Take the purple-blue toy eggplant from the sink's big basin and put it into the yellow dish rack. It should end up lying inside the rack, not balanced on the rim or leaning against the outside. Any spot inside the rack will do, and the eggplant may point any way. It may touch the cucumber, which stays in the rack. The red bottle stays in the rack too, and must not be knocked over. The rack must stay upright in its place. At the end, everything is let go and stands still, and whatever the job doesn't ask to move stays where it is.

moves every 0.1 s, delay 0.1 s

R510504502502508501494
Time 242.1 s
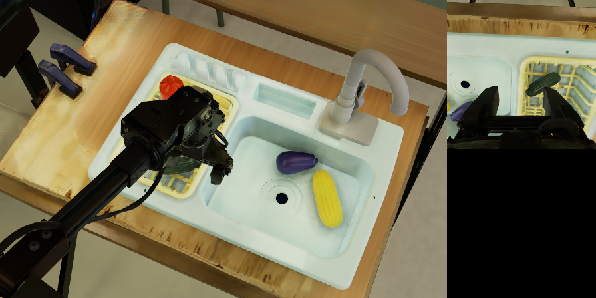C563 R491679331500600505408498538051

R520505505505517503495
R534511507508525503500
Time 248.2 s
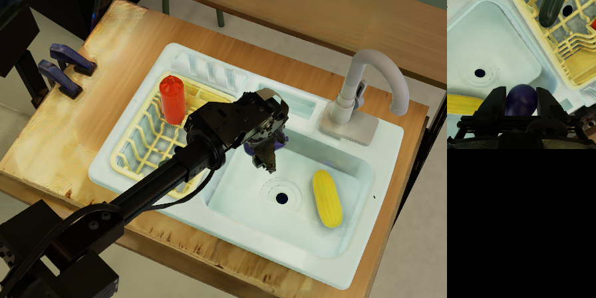C563 R506681342506597524451482585034

R447498513500491498490
R450505514500491498490
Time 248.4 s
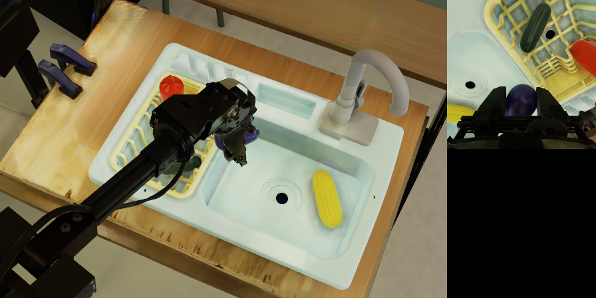C563 R496681343505597522447484583034

R453509515501491497490
R461512515501493497490
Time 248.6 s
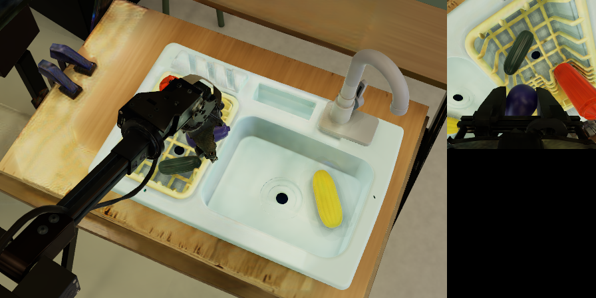C563 R487683345506597522443485581034

R468515515501494498490
R481518513501495499490
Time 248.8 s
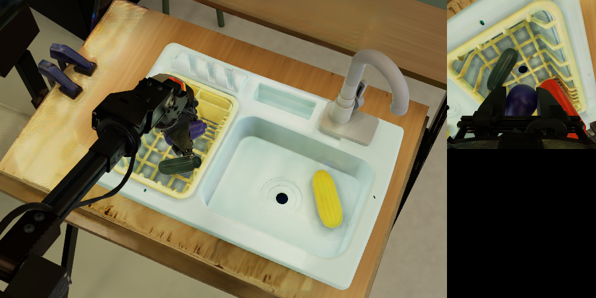C563 R481685347507597523440485579034

R491522508
R498520504
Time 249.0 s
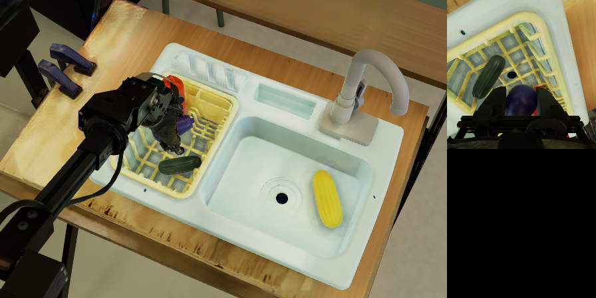C563 R479687349507596526438484577034

R499518501
R499512502
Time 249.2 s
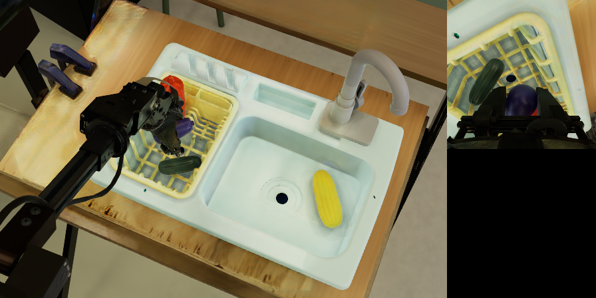C563 R479690349507596525438484577034

R499507501
R499504502
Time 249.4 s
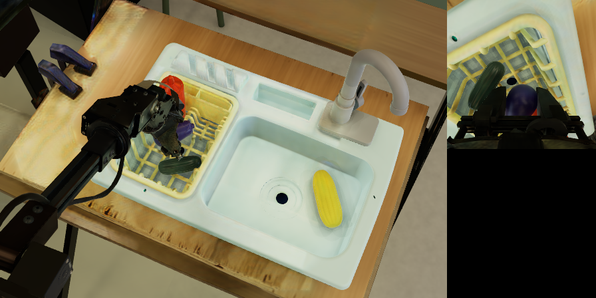C563 R479690349507597525438485577034

R499504502
R499504502
R499504502
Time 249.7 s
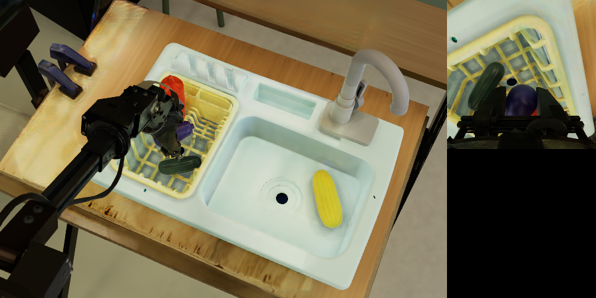C563 R479691349507597525438485577034

R500502502
R500502501
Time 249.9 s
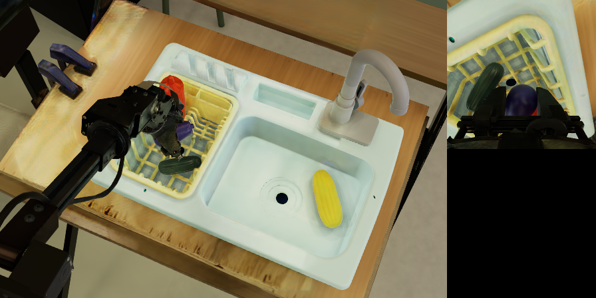C563 R478691349507597525438485577034

hold
hold
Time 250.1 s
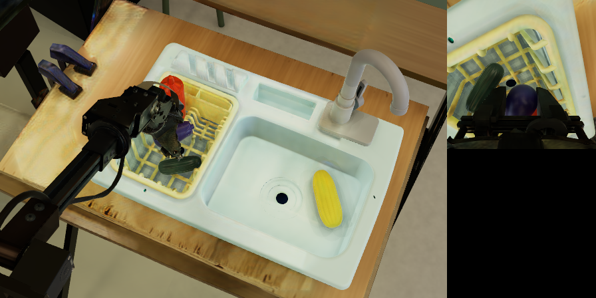C563 R479691349507597525438485577034

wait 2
R500500500500500500514
R500500500500500500508
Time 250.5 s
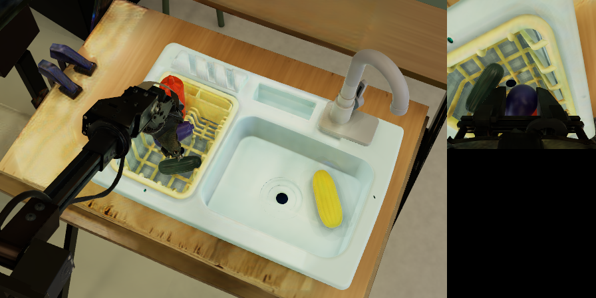C563 R479691349507597525438485577035

R500500500500500500505
hold
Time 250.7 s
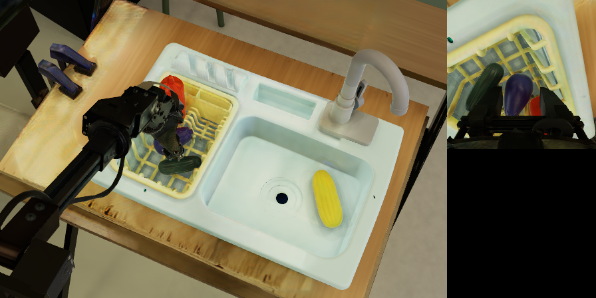C563 R479691349507597525438485577042

hold
hold
